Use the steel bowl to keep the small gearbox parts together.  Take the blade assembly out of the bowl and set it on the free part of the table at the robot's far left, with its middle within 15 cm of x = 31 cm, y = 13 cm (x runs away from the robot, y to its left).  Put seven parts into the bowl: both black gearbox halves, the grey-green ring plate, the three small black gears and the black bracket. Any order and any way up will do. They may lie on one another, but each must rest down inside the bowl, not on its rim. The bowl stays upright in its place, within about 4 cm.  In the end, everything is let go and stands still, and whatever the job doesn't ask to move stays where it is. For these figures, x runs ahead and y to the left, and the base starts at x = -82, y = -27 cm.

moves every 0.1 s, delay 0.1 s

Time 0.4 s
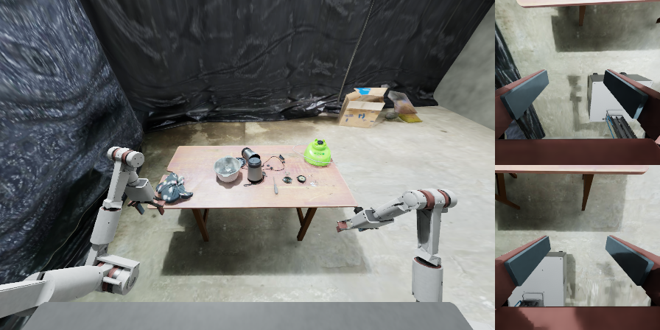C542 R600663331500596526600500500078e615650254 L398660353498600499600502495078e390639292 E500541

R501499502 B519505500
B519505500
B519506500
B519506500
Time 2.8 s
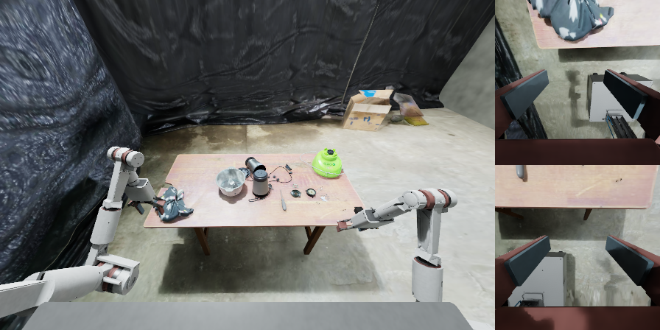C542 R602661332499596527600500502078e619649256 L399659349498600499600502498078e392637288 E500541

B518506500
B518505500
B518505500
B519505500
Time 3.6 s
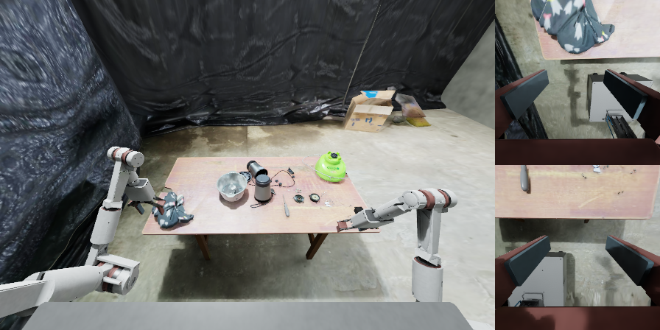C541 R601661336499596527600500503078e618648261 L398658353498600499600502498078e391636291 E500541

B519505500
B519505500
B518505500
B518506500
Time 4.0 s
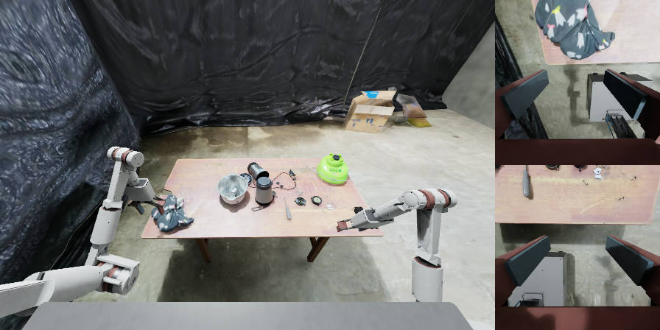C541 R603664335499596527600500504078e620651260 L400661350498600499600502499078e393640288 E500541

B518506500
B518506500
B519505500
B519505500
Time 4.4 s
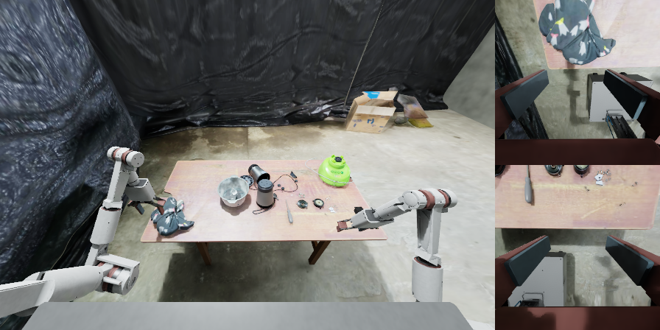C541 R599663337499596527600500503078e616650261 L396660354498600499600502498078e389639292 E500541

B519505500
B519505500
B519506500
B519506500
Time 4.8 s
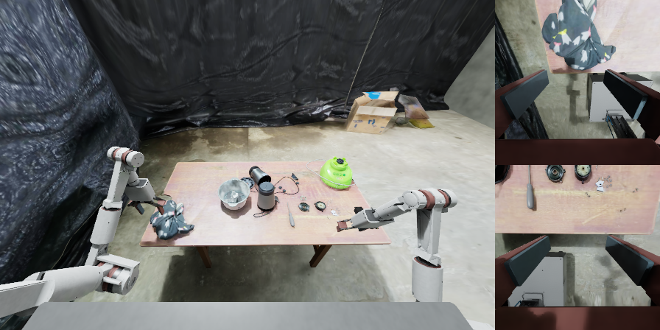C541 R599663336499596527600500502078e616650260 L397660354498600499600502497078e390639293 E500541

B518506500
B518506500
B518505500
B519505500
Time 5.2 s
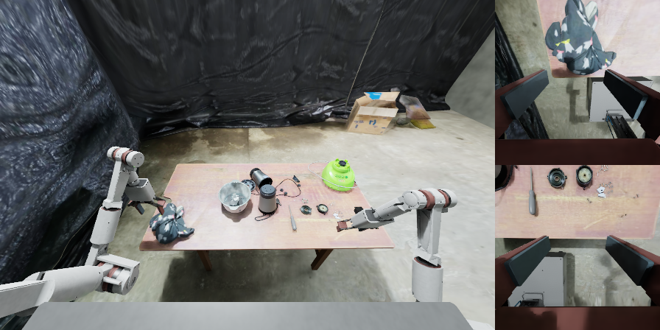C541 R596664335499596527600500502078e613651260 L394661353498600499600502498078e387640291 E500541

B519505500
B519505500
B519506500
B518506500
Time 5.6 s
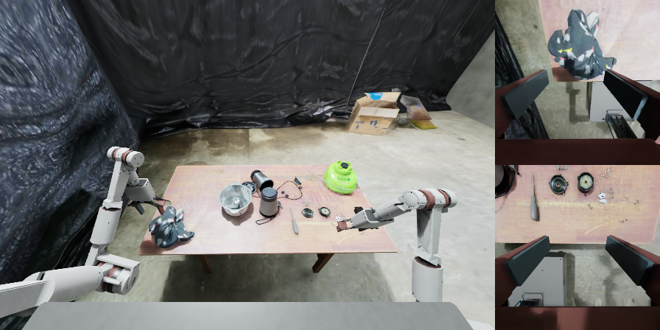C541 R602667337499596527600500502078e619655261 L400664354498600499600502498078e393643293 E500541

B518506500
B518505500
B519505500
B519505500
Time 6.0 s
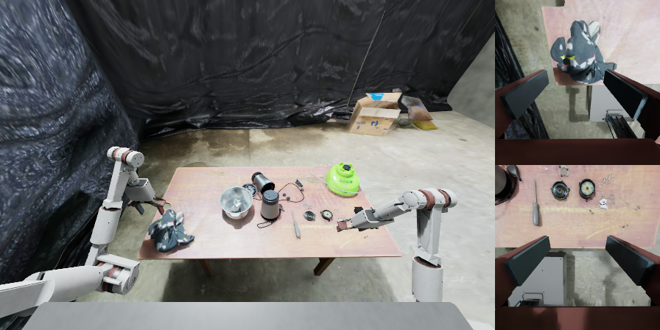C541 R601663340499596527600500502078e617651264 L398661358498600499600502498078e391639296 E500541

B519505500
B519506500
B519506500
B518506500
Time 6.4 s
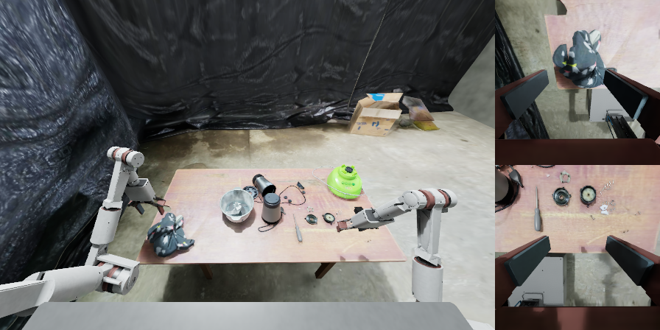C542 R601661332499596527600500502078e617648256 L398658350498600499600502498078e391636288 E500541

B518506500
B518505500
B519505500
B519505500
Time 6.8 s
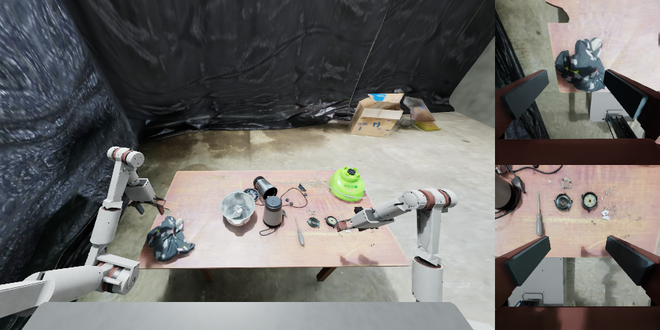C541 R599662336499596527600500503078e616650260 L396659353498600499600502498078e389638291 E500541

B519505500
B519506500
B519506500
B519506500
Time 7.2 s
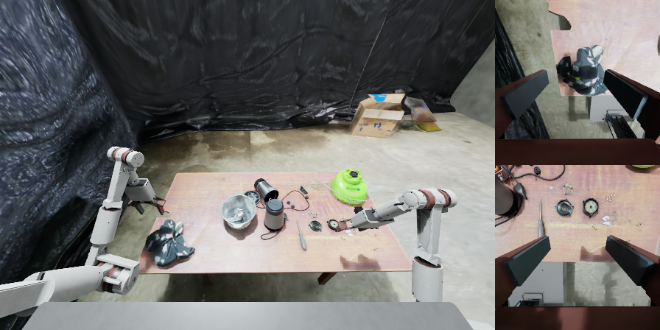C541 R599666335499596527600500502078e616653259 L397663353498600499600502497078e390642292 E500541

B519506500
B519505500
B518505500
B518505500
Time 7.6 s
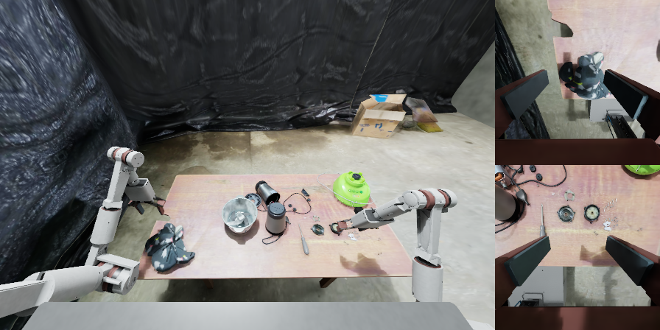C541 R604661336499596527600500502078e620649260 L401659353498600499600502498078e394637291 E500541

B518505500
B518506500
B519506500
B519506500
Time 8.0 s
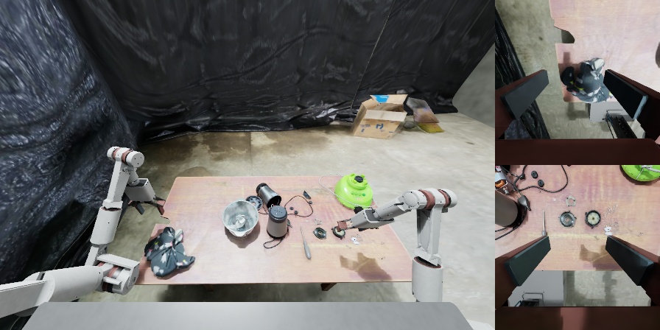C541 R600664339499596527600500503078e617651263 L397661355498600499600502498078e390640294 E500541

B519505500
B519505500
B519505500
B519505500
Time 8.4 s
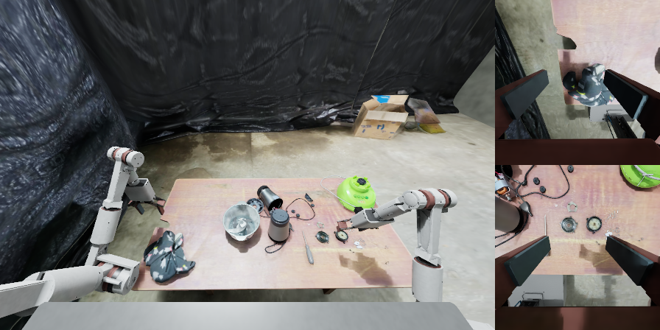C541 R597667333499596527600500502078e614654257 L395664351498600499600502497078e388643289 E500541

B519506500
B518506500
B518506500
B518506500
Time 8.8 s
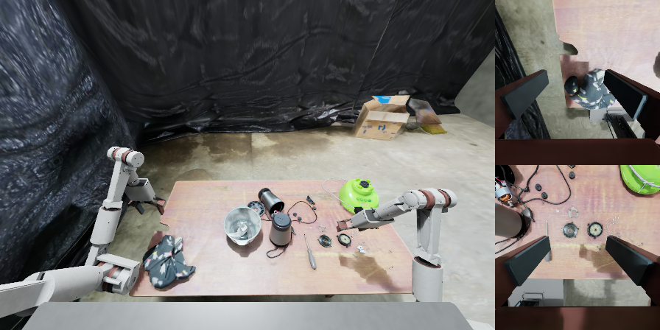C541 R600664339499596527600500502078e617651263 L397661357498600499600502498078e390640295 E500541

B518505499
B519505500
B519505500
B519505500
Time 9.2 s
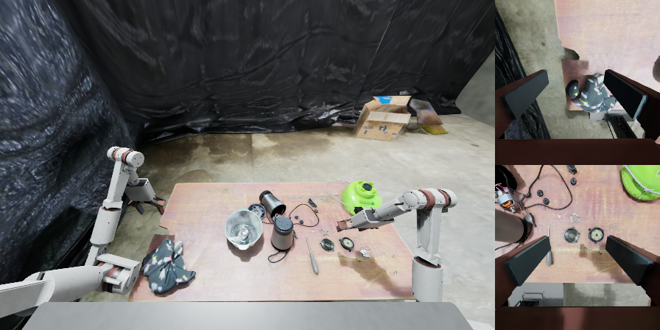C542 R600665336499596527600500502078e617652260 L398662353498600499600502498078e391641292 E500541

B519506500
B519506500
B519506500
B519506500
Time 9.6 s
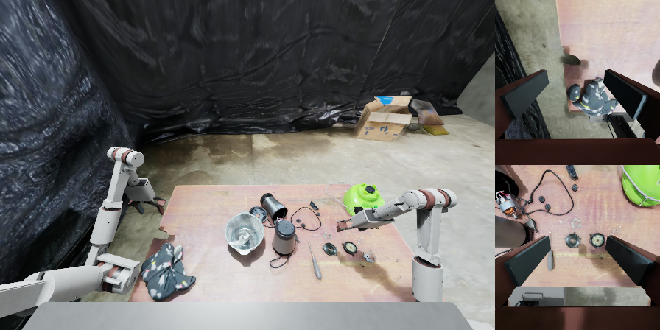C541 R599665336499596527600500502078e616652260 L396662353498600499600502498078e389640291 E500541

B518505500
B518505500
B518505500
B518505500
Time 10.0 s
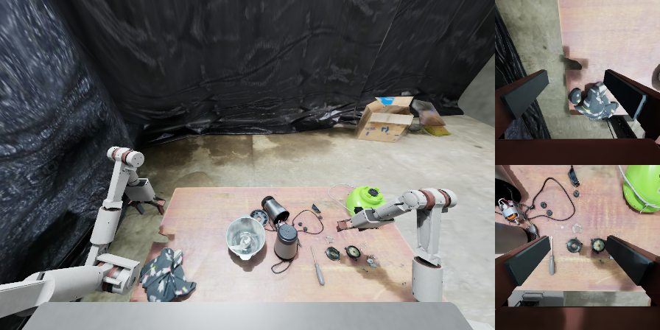C542 R598659333499596527600500502078e614646258 L395656351498600499600502498078e388635290 E500541

B519506500
B519506500
B514504500
B509503500
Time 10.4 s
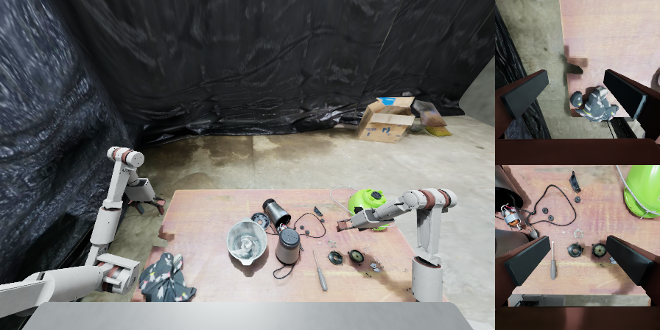C541 R606664334499596527600500502078e623652257 L403662351498600499600502498078e396640289 E500541

hold
hold
hold
E472590
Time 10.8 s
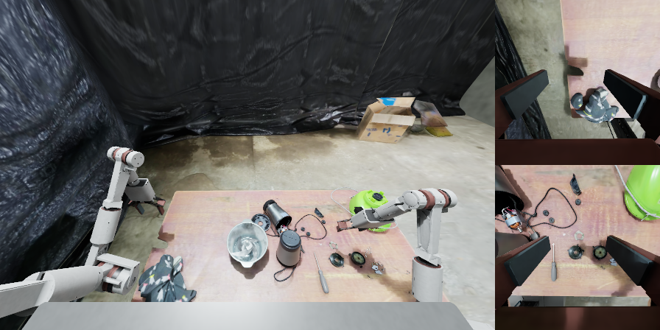C541 R601663332499596527600500503078e618650256 L398660349498600499600502498078e391638287 E499546

E472590
E488546
E499508
hold
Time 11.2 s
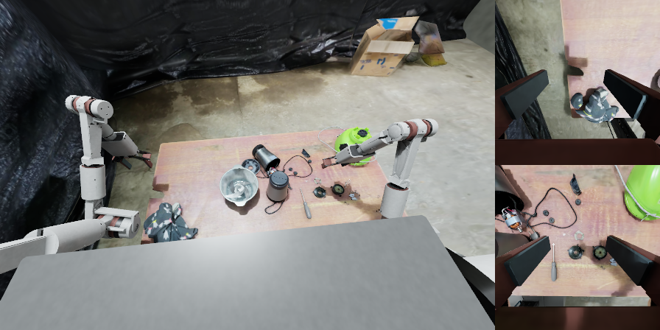C559 R587657346496596526599500513078e612644272 L384654341498600499600502509078e384632279 E494559

hold
L508504501e504501500
L529512503498500499500e515503501
L557522505496500499500e528505503
L583528504496500499500e541506502
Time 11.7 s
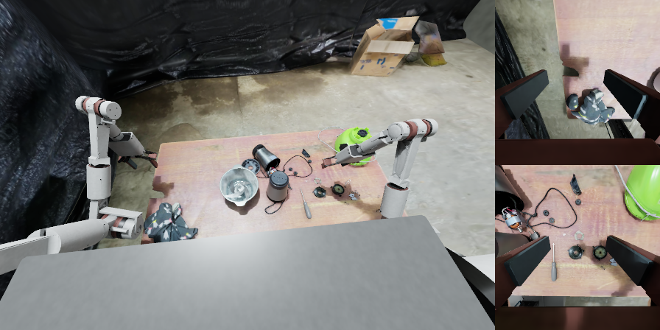C559 R587657346496596526599500513078e612644272 L396658343499600497599501510078e391633279 E494559

L600529499497500500500e550506501
L613526493e556503500
L622519487e560499500
L617511482e558496499
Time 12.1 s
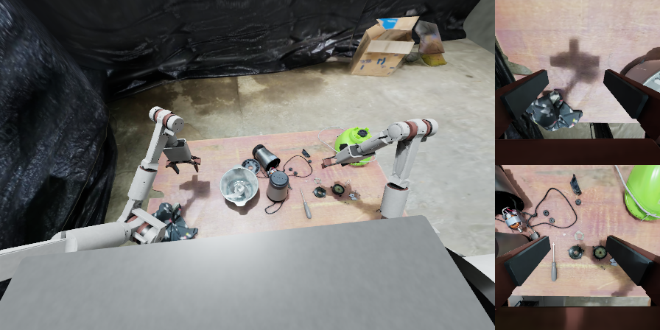C559 R587657346496596526599500513078e612644272 L442669341499600494599502512078e412635279 E494559

L610503480503501499500e555493497
L591498480504501499500e546493495
L569496482504501499500e535493496
L541496489e521495498
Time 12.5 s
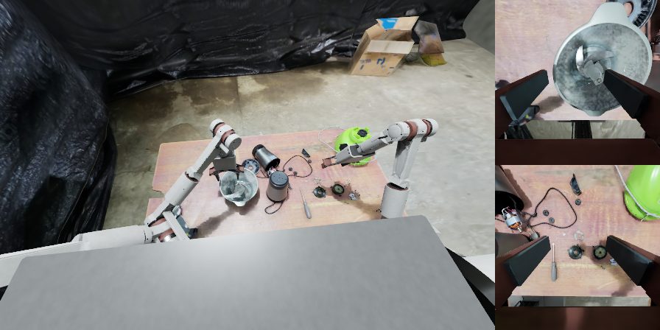C559 R587657346496596526599500513078e612644272 L479669335500600498599500511078e430633279 E494559

L515497495e509497500
L503499499
hold
hold
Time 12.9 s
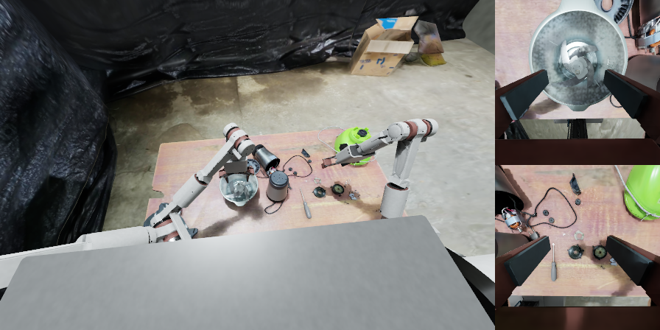C559 R587657346496596526599500513078e612644272 L486669333500600500599500510078e434632277 E494559

hold
L501512500e497503496
L502535498e492510489
L501540495e490511487
L499522496e494506493
L499505499
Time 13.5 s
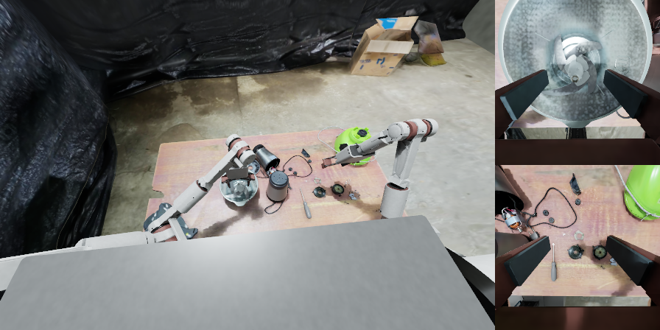C559 R587657346496596526599500513078e612644272 L487681332500600499599500511078e432634275 E494559

hold
hold
hold
L500500500500500500460
L500500500500500500460
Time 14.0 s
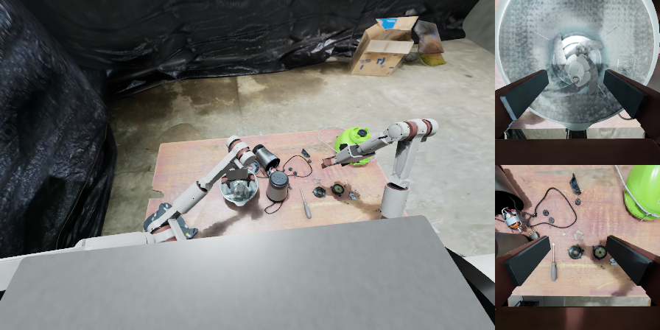C559 R587657346496596526599500513078e612644272 L487681332500600499599500511074e432635274 E494559

L500500500500500500460
L500500500500500500460
L500500500500500500466
L500500500500500500475
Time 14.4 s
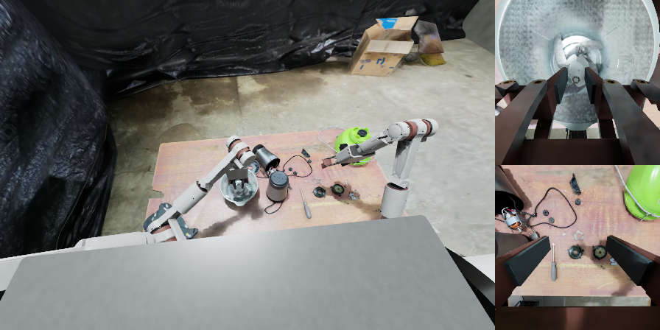C559 R587657346496596526599500513078e612644272 L487681332500600499599500511026e432635274 E494559

L500500500500500500475
L500500500500500500475
L500488500
L500475500
L501461501e499487521
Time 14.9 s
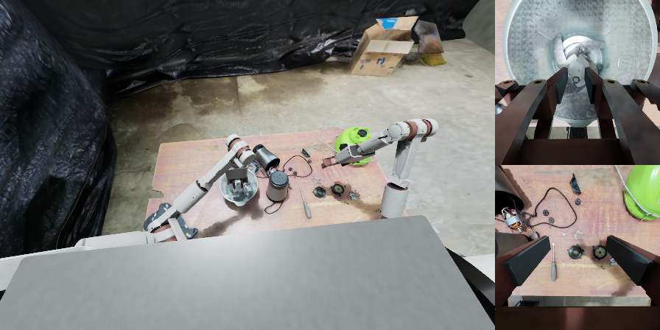C559 R587657346496596526599500513078e612644272 L486678331499600499599501511026e432634276 E494559

L501453501e498483527
L500448503
L501449502
L491449507e499477529
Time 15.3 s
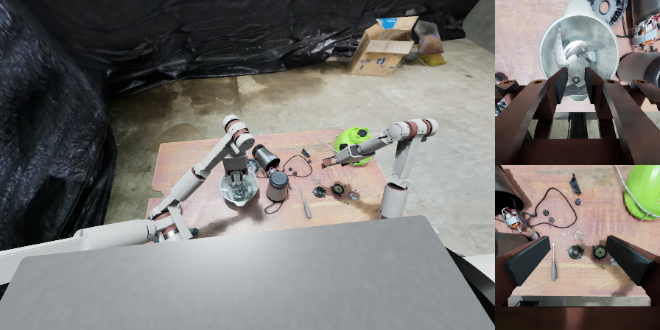C559 R587657346496596526599500513078e612644272 L486658331499600499599501511026e433627285 E494559

L481450513e488474535
L487471511
L497493504
hold
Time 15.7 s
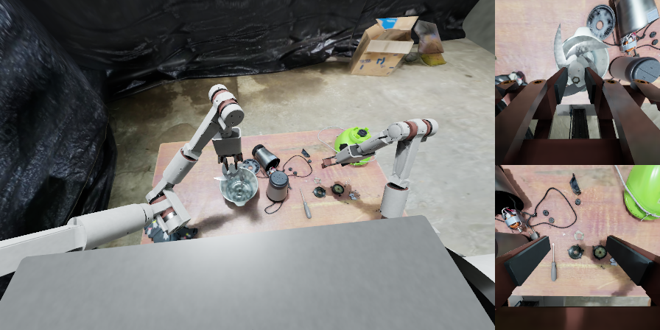C559 R587657346496596526599500513078e612644272 L482641335500600500599500511026e431620294 E494559

hold
L490506508e492501502
L463521528498501501490e470504506
L427536549497500501490e444505509
L399538561e427503509
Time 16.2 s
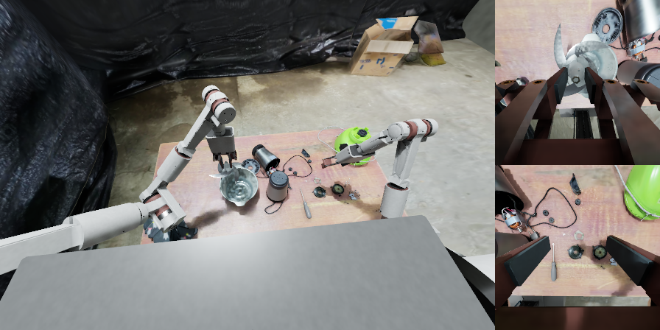C559 R587657346496596526599500513078e612644272 L467650345500600497600500508026e420620295 E494559

L385531562501498501490e424498506
L391519553502498500490e433494503
L426508532502498500490e457494501
L469502511e482498500
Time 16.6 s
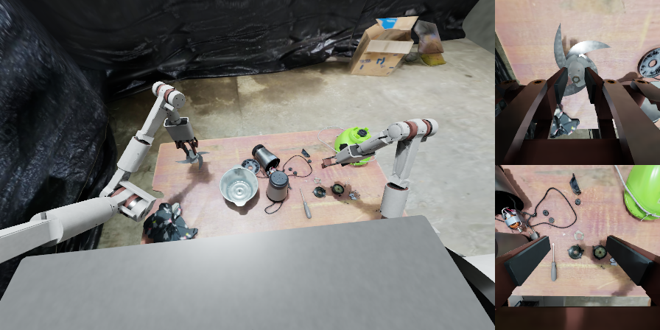C559 R587657346496596526599500514078e612644272 L424660366500600499599500511026e396620297 E494559

L494501501
hold
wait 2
L501522501e499507494
L501564501e497519481
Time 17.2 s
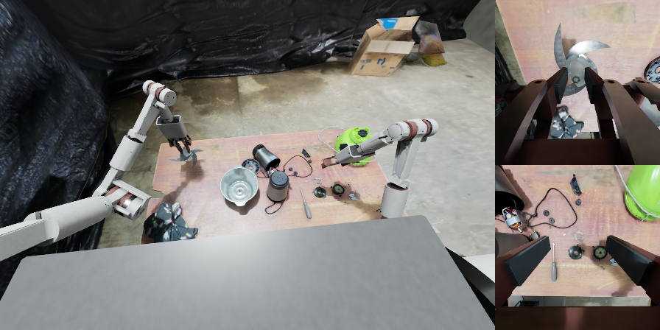C559 R587657346496596526599500513078e612644272 L424663368501600501599499511026e392621295 E494559

L499572497e497521478
L497537494e498510488
L499508498
hold
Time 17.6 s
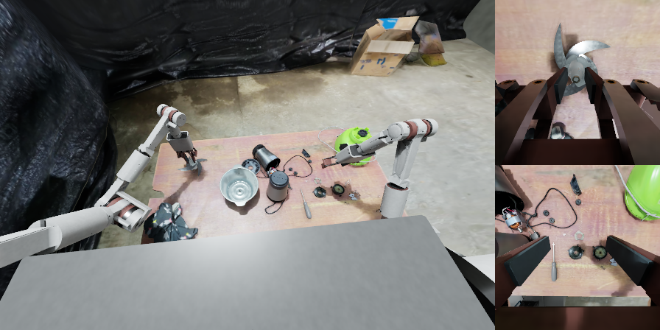C559 R587657346496596526599500513078e612644272 L424682367500600499599500511026e392626290 E494559

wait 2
L500500500500500500515
L500500500500500500515
L500500500500500500513
hold
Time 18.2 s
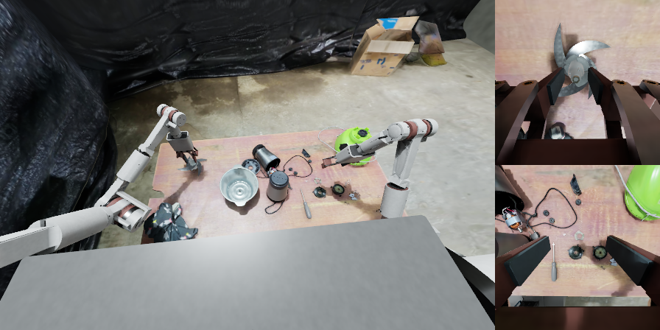C559 R587657346496596526599500513078e612644272 L424682367500600499599500511039e392626291 E494559

hold
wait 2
L500487500
L500475500
L500462501500500500539
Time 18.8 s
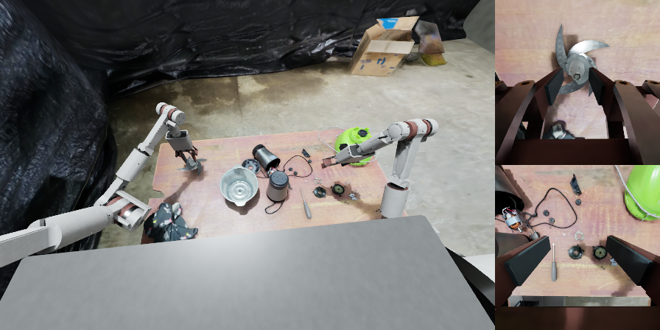C559 R587657346496596526599500513078e612644272 L424678367500600499599501510039e392625292 E494559

L500454501500500500539
L501449503501500500528
L501449502501500500510
L501471502
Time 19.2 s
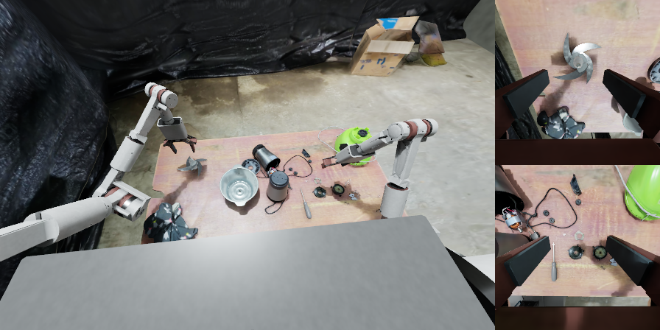C559 R587657346496596526599500513078e612644272 L423656366499600499599501510078e392619297 E494559

L501492502
hold
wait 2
R499501502e499500502
R497505510499498500500e498499507
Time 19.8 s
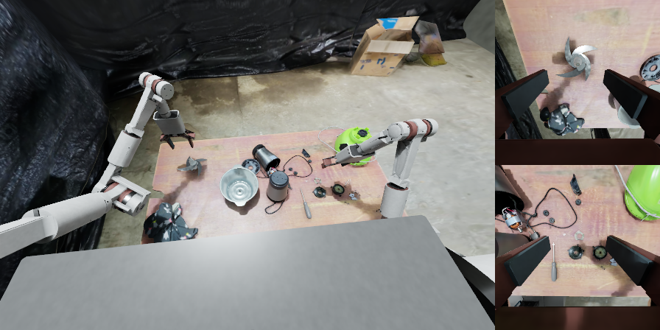C559 R587657346496596526599501513078e612644274 L423654367499600500599501510078e393617300 E494559

R495510521497496500500e495497514
R493515530496494500500e493495521
R491519537495493500500e492493525
R489522541495492500500e491491529
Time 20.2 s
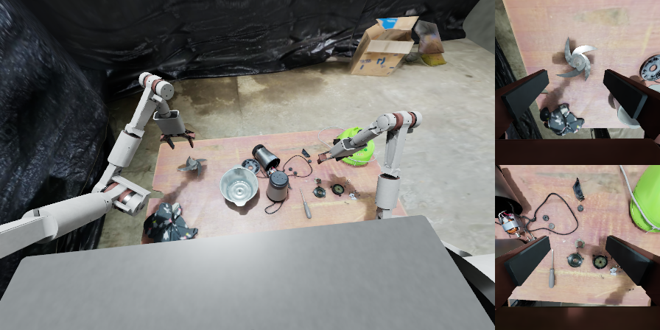C559 R585662356494597522598501520078e610642279 L423654367499600500599501510078e393617300 E494559

R489525542494491500500e490489531
R490526542494490499500e489487533
R490527541494490498500e489485534
R492527537494490497500e489483533
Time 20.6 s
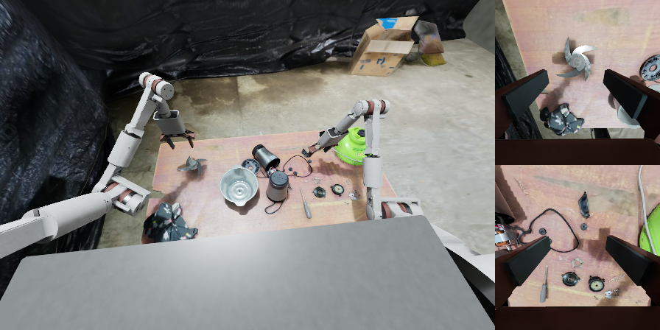C559 R580675376493599511593502535078e605636294 L423654367499600500599501510078e393617300 E494559

R494526533494490497500e490483531
R496523528494491497500e491483528
R498519523495493497500e492484524
R500516517496494497500e493487519
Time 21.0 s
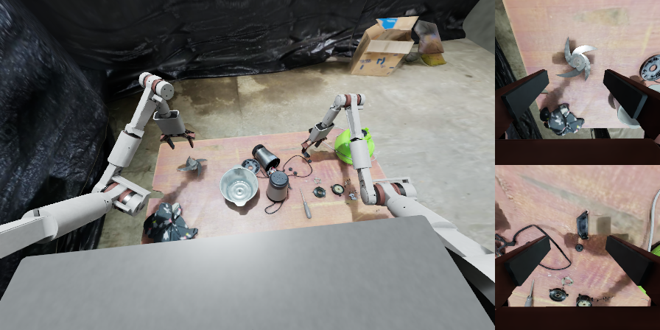C559 R578685388497600502588502548078e602630305 L423654367499600500599501510078e393617300 E494559

R501511512497495498500e495490514
R500506507499497499500e497494508
R500502503e499498502
hold
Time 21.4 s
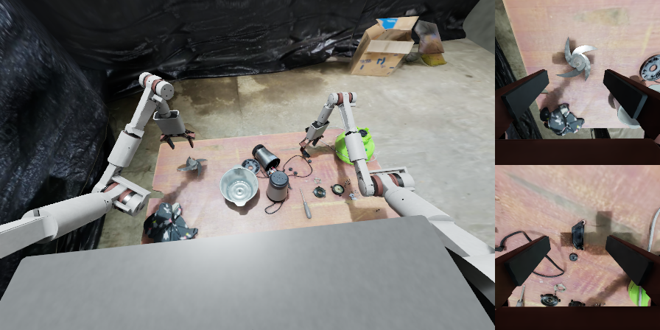C559 R579688392499600500585501552078e600627309 L423654367499600500599501510078e393617300 E494559

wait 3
R500508499e499502498
R500524498e498505494
R499528497e498505494
R499515497e499503497
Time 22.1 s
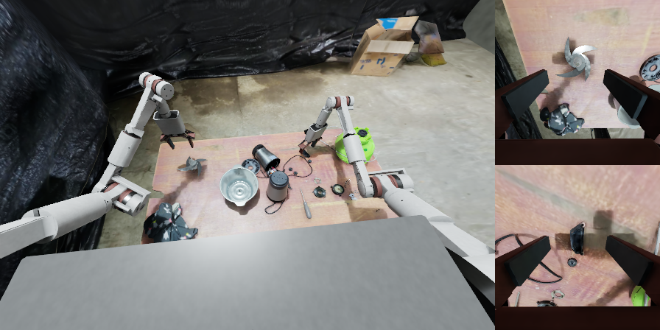C559 R579695392499600500585501552078e599628309 L423654367499600500599501510078e393617300 E494559

R500503498
hold
hold
hold
R500500500500500500460
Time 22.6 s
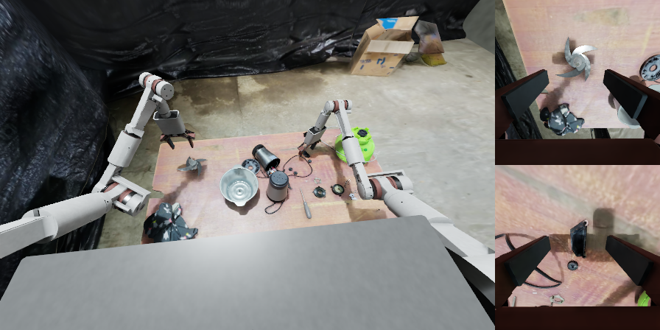C559 R579697391499600500585501552078e599629308 L423654367499600500599501510078e393617300 E494559

R500500500500501500460
R500500500500500500460
R500500500500500500460
R500500500500500500467
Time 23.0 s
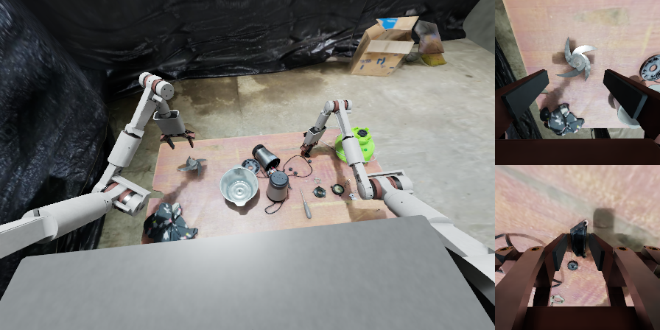C559 R578696391499600500585501552023e599629308 L423654367499600500599501510078e393617300 E494559

R500500500500500500478
R500501500500500500478
R500500500500500500478
R500487500
R500475500
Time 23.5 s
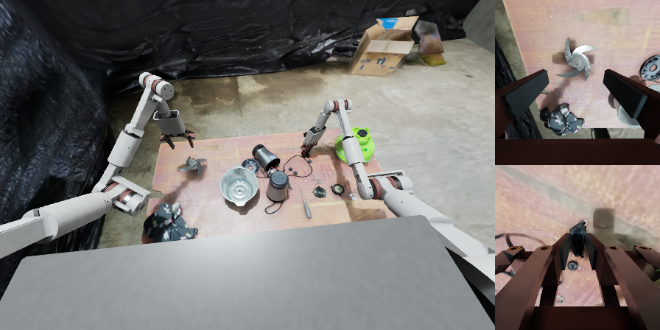C559 R578695390499600499585501552023e599628308 L423654367499600500599501510078e393617300 E494559

R500473502
R500476502
R490465495
R481454489
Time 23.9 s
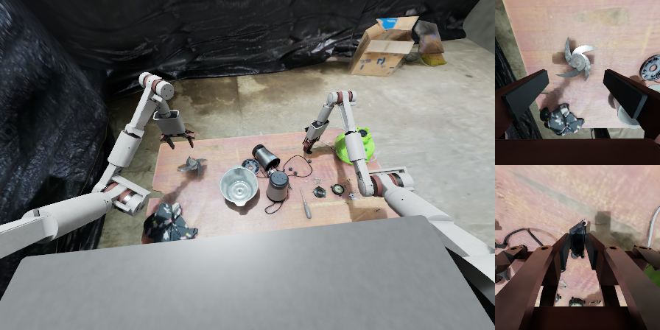C559 R577682389500600499585501552024e598627310 L423654367499600500599501510078e393617300 E494559

R472454484
R466459481
R480479490
R494494498
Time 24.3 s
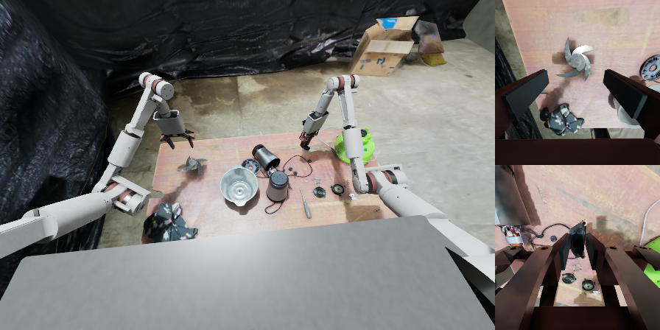C559 R567667383499600499585501552024e595626312 L423654367499600500599501510078e393617299 E494559

hold
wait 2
R488503495499501500490e493501500
R458507482498501499490e476505495
R422510464498499498490e457510488
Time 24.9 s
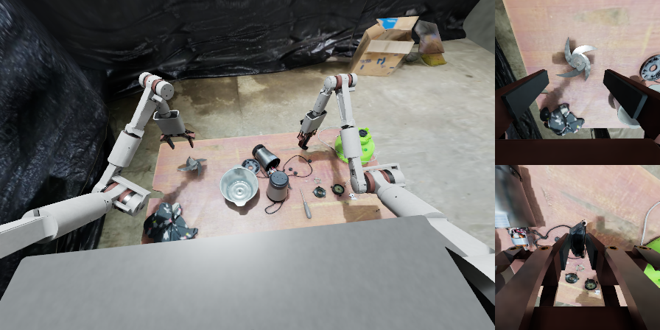C559 R562666381500600499586501551024e591626311 L423654367499600500599501510078e393617300 E494559

R394510445e442512479
R382505430e435511472
R387497424e435507469
R398489424501498501490e440502468
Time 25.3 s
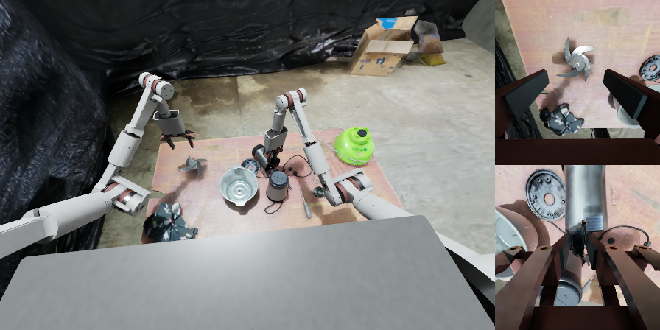C559 R514669352501600497586500551024e566630301 L423654367499600500599501510078e393617299 E494559

R420486436502498502490e453500472
R453489460502498502490e472499482
R482495484e489500493
R496500497
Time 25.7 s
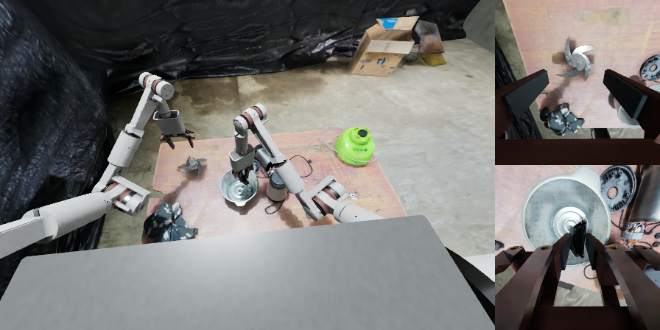C559 R491664334499600500585501553024e552631292 L423654367499600500599501510078e393617299 E494559

R500500500
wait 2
R499518501e504505495
R499558503e513516482
R503588499e520523473
